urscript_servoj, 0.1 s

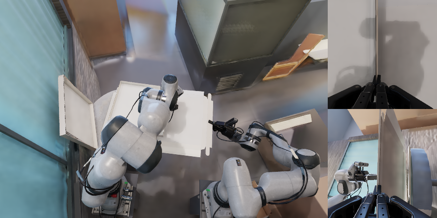R joints 97 -81 -139 -118 37 109 -63, 448 -262 71, 28 91 30, 2 30 -95, 3. L joints 88 -24 -118 -128 -30 136 -6, 463 32 150, 1 0 -100, -8 -100 0, 4. Camera -130 33 1286, 47 2 -88, 8 -100 2
servoj([1.6924, -1.4143, -2.4242, -2.0639, 0.6452, 1.8995, -1.0938]) # right
rq_move(246) # right
servoj([1.5307, -0.4103, -2.0557, -2.2357, -0.5253, 2.3664, -0.0989]) # left
rq_move(244) # left

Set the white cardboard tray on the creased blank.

servoj([1.7135, -1.4395, -2.3994, -2.1143, 0.6728, 1.9791, -1.1318]) # right
rq_move(254) # right
rq_move(255) # left
